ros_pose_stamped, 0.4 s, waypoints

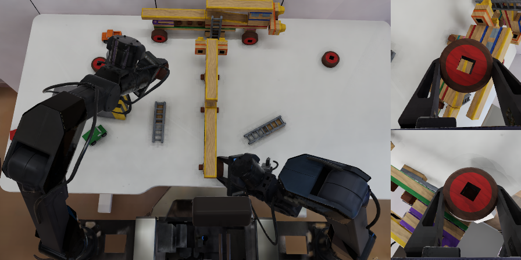R 197 -37 40, 43 54 -72, -86 1 -50, 51. L 427 125 171, 57 -43 -70, 47 -53 71, 51. Camera -1 33 954, 32 0 -95, 0 -100 0
right_pose: {position: {x: 0.1975, y: -0.0375, z: 0.0398}, orientation: {x: -0.703, y: 0.607, z: 0.014, w: 0.371}}
right_gripper: {position: 0.0515}
left_pose: {position: {x: 0.4271, y: 0.1250, z: 0.1712}, orientation: {x: 0.853, y: 0.350, z: 0.197, w: 0.333}}
left_gripper: {position: 0.0512}

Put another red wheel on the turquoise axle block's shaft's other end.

right_pose: {position: {x: 0.1975, y: -0.0375, z: 0.0399}, orientation: {x: -0.702, y: 0.607, z: 0.014, w: 0.372}}
right_gripper: {position: 0.0096}
left_pose: {position: {x: 0.3623, y: 0.0962, z: 0.1534}, orientation: {x: 0.813, y: 0.447, z: 0.013, w: 0.373}}
left_gripper: {position: 0.0104}
